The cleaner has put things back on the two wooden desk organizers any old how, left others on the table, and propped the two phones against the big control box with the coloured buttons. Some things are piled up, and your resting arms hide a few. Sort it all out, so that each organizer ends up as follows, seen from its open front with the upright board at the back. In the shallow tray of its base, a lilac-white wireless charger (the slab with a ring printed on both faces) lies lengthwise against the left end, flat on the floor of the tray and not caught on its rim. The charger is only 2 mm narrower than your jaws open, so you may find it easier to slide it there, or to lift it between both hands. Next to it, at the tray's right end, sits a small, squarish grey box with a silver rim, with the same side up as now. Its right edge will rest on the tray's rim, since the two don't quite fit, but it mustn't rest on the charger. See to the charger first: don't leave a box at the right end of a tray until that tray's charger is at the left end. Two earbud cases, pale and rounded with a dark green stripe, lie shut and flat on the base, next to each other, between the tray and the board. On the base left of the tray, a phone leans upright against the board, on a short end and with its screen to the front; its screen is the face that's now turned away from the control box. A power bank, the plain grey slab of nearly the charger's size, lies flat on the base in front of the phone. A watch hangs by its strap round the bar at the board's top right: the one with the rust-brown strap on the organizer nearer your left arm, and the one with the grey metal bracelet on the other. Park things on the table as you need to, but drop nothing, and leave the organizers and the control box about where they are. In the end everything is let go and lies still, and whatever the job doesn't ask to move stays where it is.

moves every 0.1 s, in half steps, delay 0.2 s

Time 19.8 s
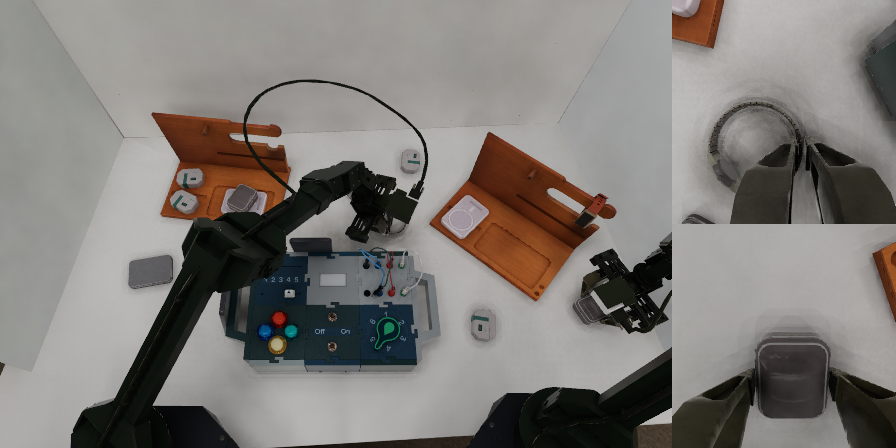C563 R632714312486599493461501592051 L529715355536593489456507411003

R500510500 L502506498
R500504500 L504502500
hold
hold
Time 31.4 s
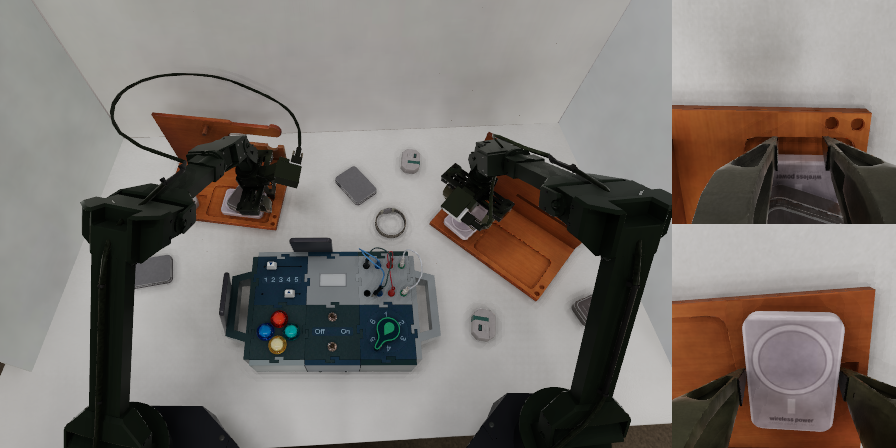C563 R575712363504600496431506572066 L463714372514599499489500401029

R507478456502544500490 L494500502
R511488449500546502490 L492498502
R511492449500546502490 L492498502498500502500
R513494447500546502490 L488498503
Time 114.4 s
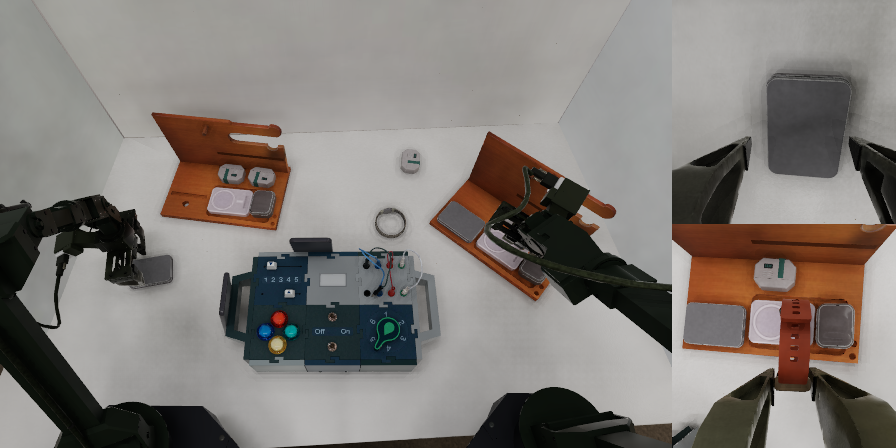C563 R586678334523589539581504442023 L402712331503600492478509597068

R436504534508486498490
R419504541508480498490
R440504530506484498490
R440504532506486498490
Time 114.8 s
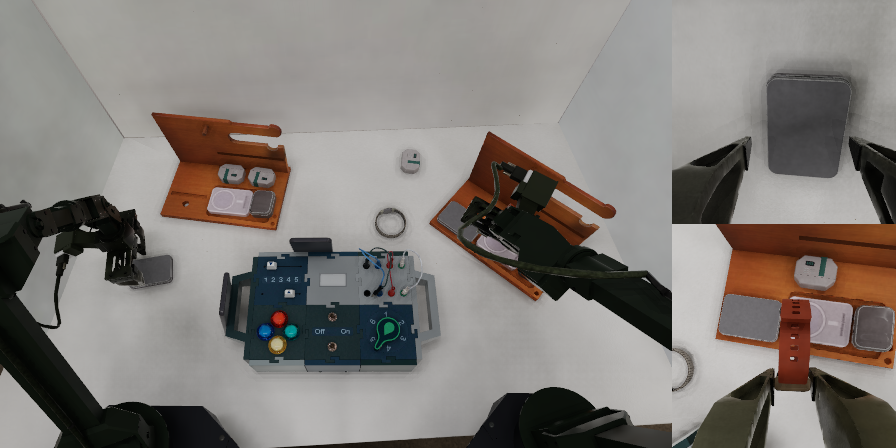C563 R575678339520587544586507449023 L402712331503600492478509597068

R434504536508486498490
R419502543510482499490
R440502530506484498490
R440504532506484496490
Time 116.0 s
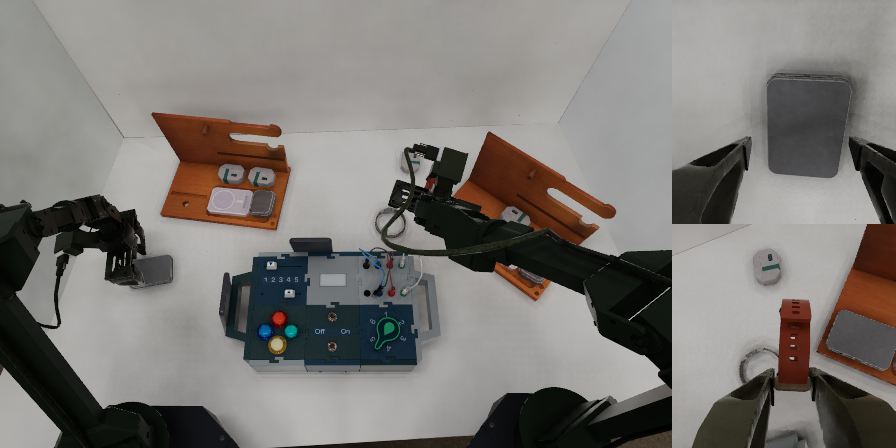C563 R544679356508579560595511472023 L402712331503600492478509597068

R430500538512486497490
R419500543512484495490
R436502530510486497490
R436498532510488497490
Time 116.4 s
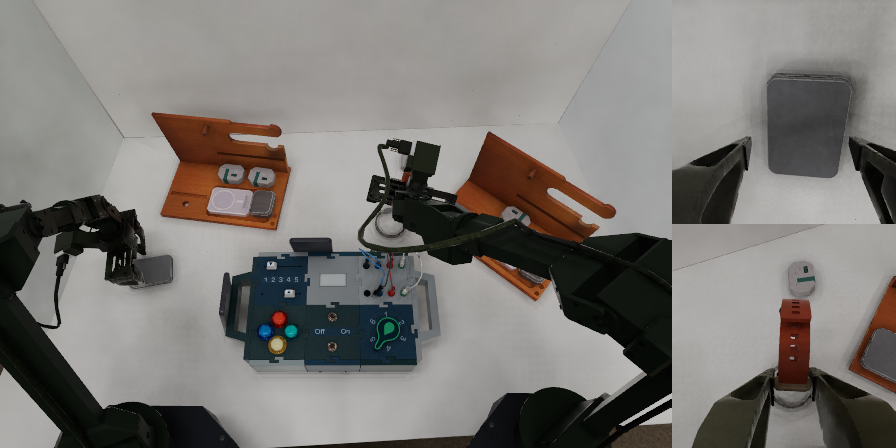C563 R534679362505575566598511481023 L402712331503600492478509597068

R432500538512486497490
R417498543514484495490
R436496530510488497490
R434496530512488497490
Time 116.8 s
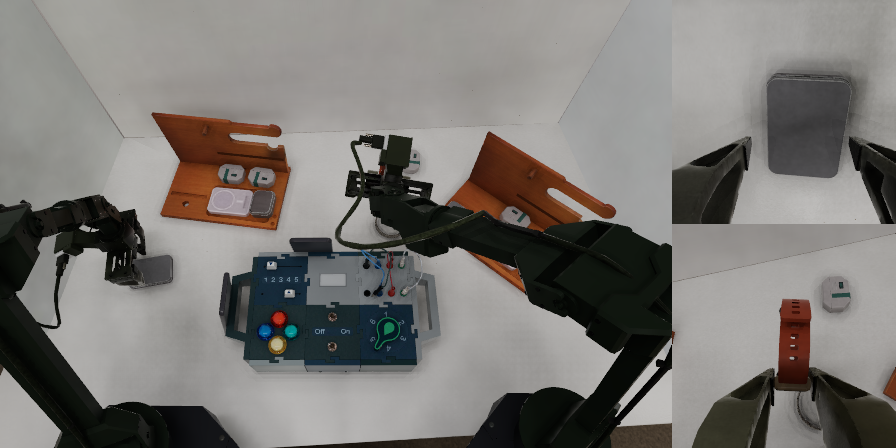C563 R524679368501571570599510489023 L402712331503600492478509597068

R430496538514488495490
R417496543516486495490
R436494528512490497490
R436494528512490497490
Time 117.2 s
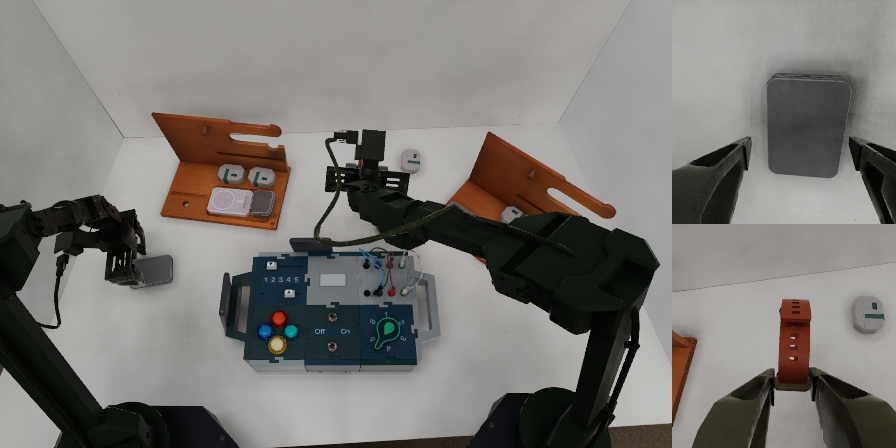C563 R514680374498567574600507496023 L402712331503600492478509597068

R428492536514488497490
R417492541516486495490
R436492528512488497490
R434490528514490495490
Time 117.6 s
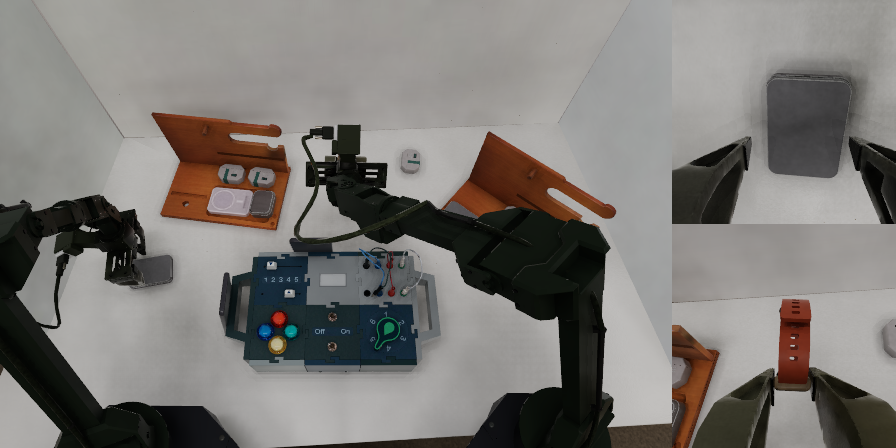C563 R504681380494562578600506503023 L402712331503600492478509597068

R430490532514488495490
R426490530516488495490
R430486524514490497490
R453486513510494499490
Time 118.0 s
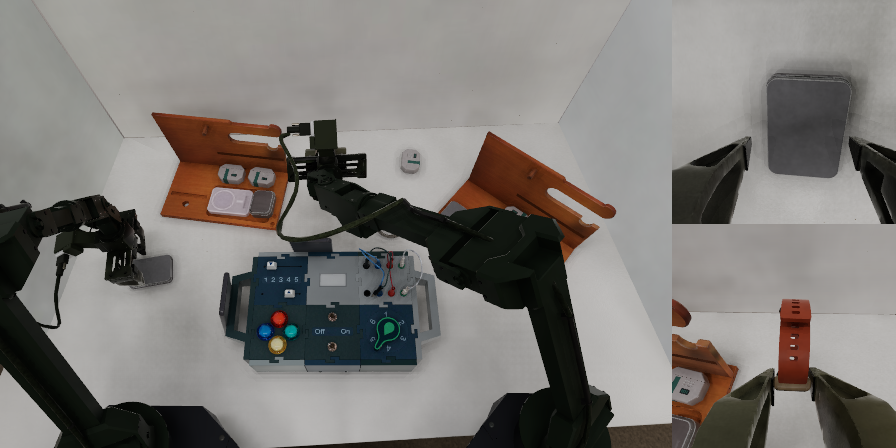C563 R495681386492557582600502509023 L402712331503600492478509597068

R459484510508494498490
R461486510508494498490
R457488507508496498490
R460484504508496500490
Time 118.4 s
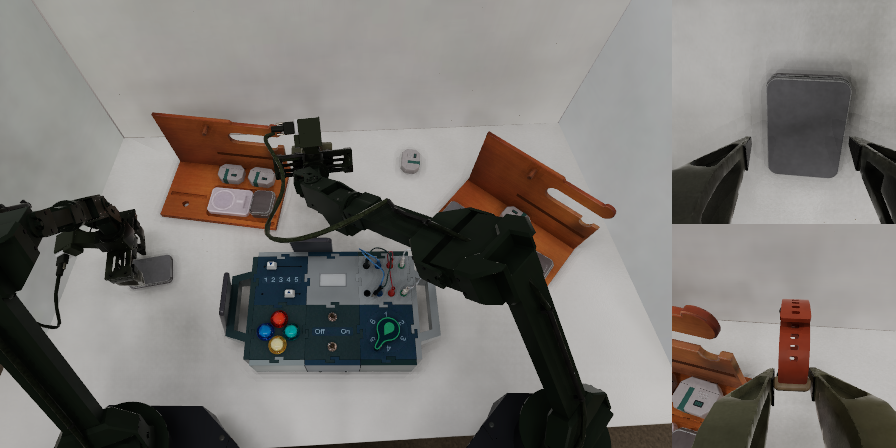C563 R489681389490554583599500513023 L402712331503600492478509597068

R464484502506496500490
R466482502506496500490
R468486502506498500490
R468484502506496500490
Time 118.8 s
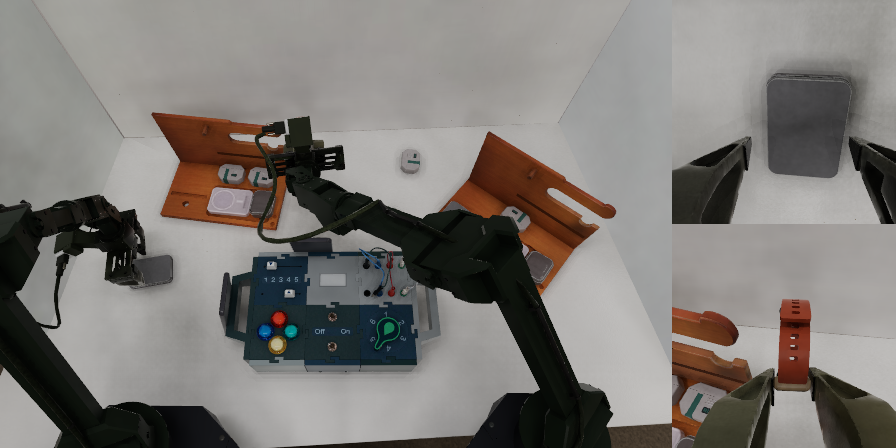C563 R485682391489552584599498514023 L402712331503600492478509597068

R470484500506496500490
R476484499506498500490
R478484497
R480482495
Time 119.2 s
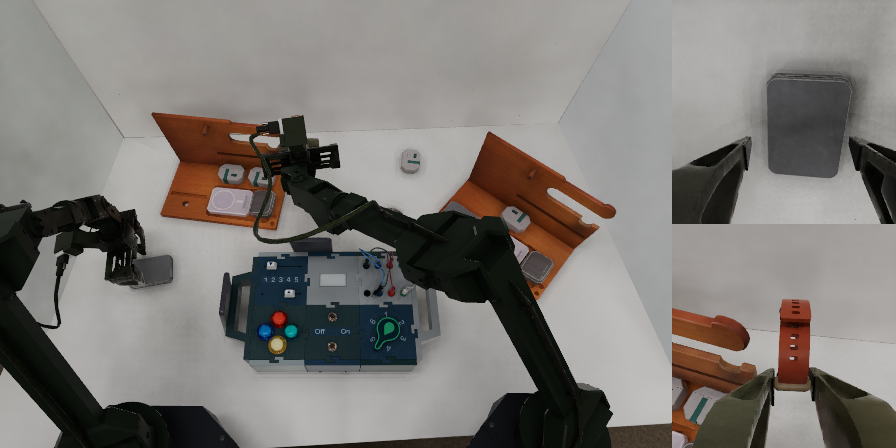C563 R482682392488551585599497515023 L402712331503600492478509597068

R482482495
R484482497
R484482497
R484484497
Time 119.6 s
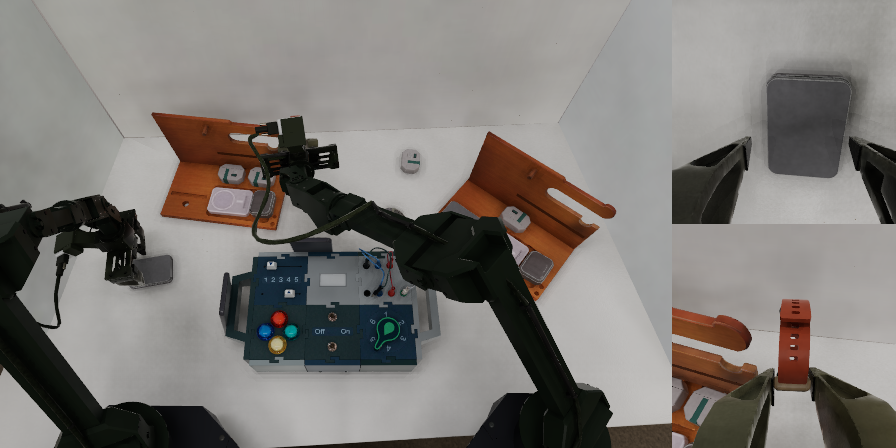C563 R482682392489551585599497515023 L402712331503600492478509597068

R490490497
R496494500
hold
hold
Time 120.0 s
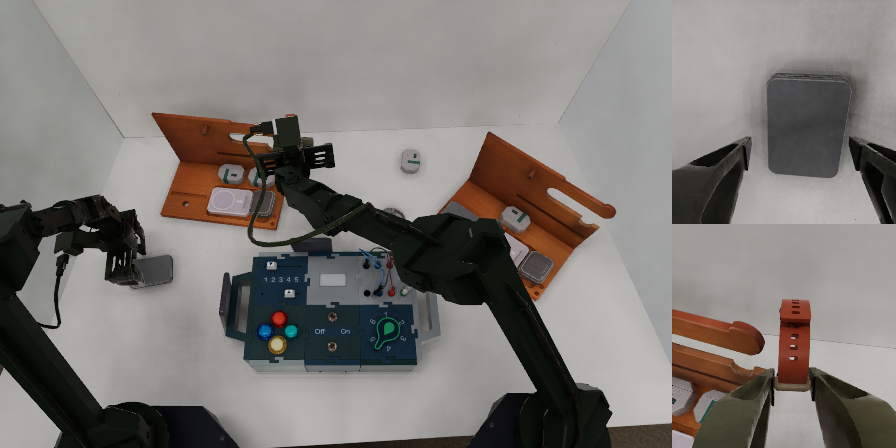C563 R480680391488550586599497516023 L402712331503600492478509597068

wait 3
R498502498
R494504494
R492504492
R487506491
R482508493
R478508493
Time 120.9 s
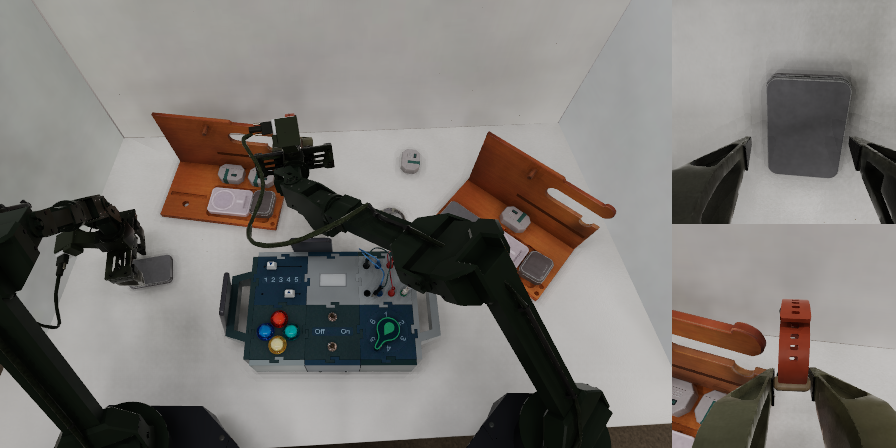C563 R479680391488549586599497515023 L402712331503600492478509597068

R484508495
R482508495
R484506497
R480506497
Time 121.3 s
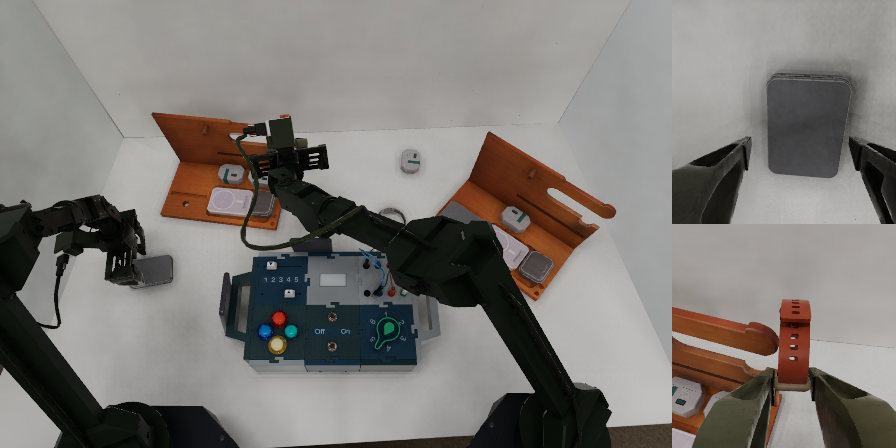C563 R477680390488549586599498515023 L402712331503600492478509597068

R480506497
R482508495
R480508495
R482506497
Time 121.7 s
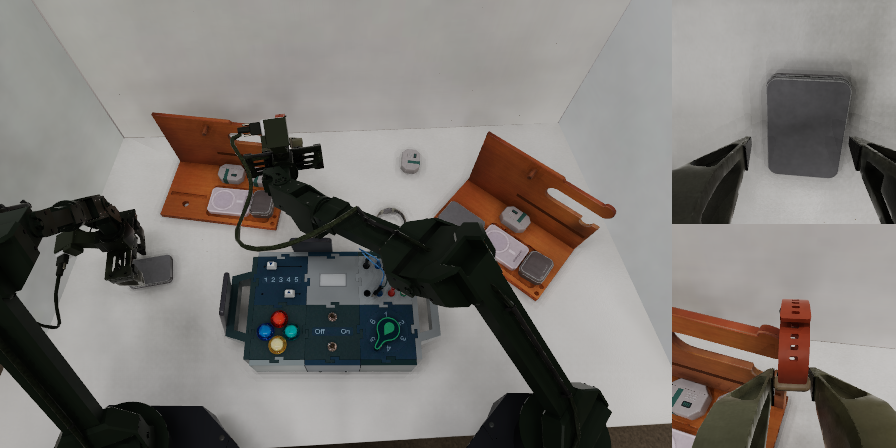C563 R474680391488549586599498515023 L402712331503600492478509597068

R480506497
R480506497
R482504497
R480506495
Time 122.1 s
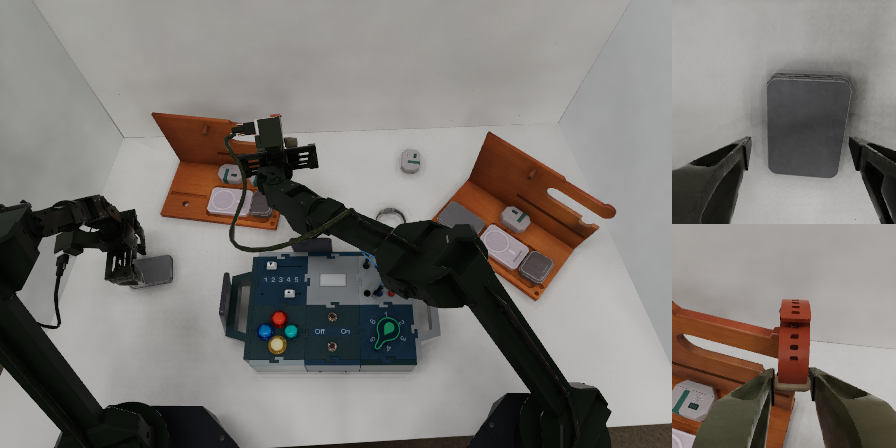C563 R472680391488549586599498515023 L402712331503600492478509597068

R480504497
R480506497
R478506497
R480504497
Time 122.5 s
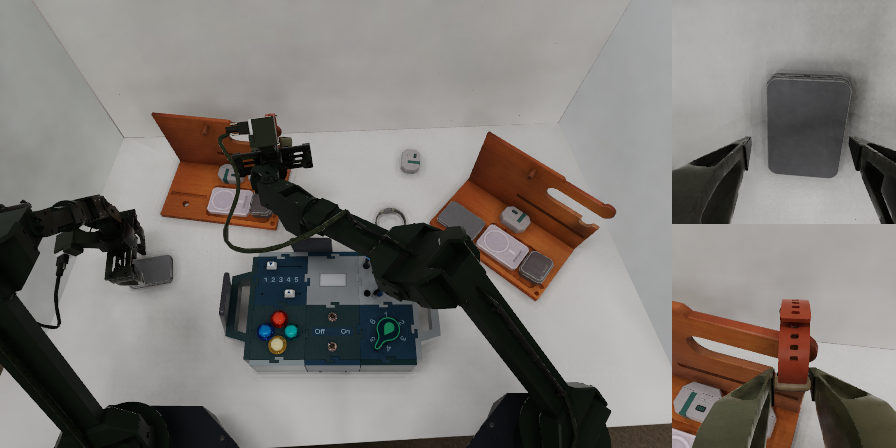C563 R469680391488549586599497515023 L402712331503600492478509597068

R480506495
R478504497
R478506497
R476506497
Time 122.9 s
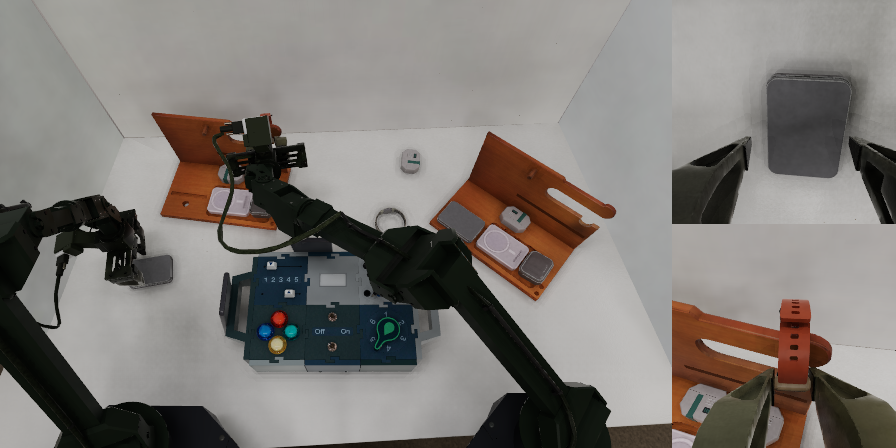C563 R466680392488549586599497515023 L402712331503600492478509597068

R482504495
R486508497
R486512497
R486516497
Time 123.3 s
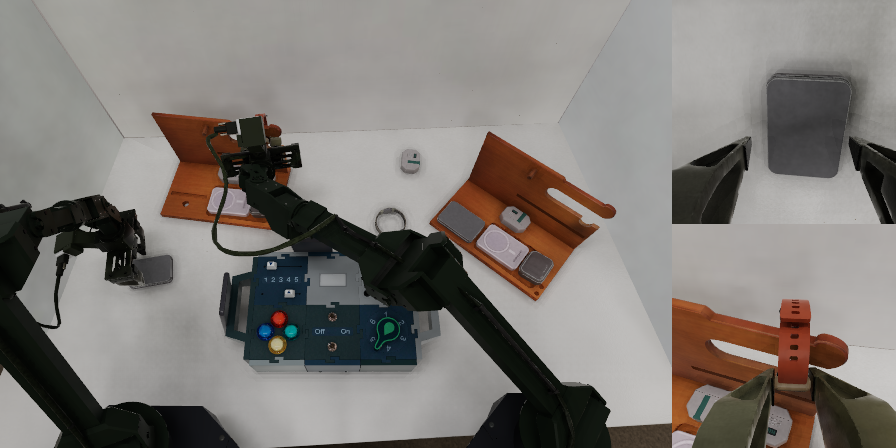C563 R464681392488549586599497515023 L402712331503600492478509597068

R486516497
R488516497
R490516497
R492516498
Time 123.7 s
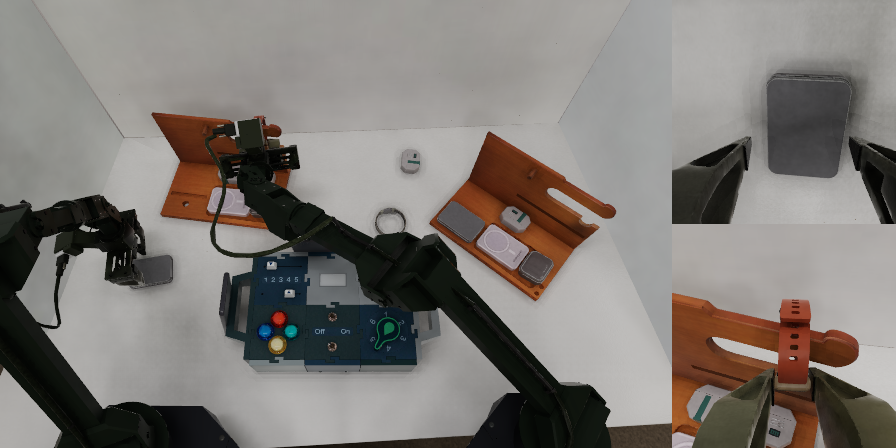C563 R463683393489549586599497515023 L402712331503600492478509597068

R494512496
R494506496
R494502498
R494502496
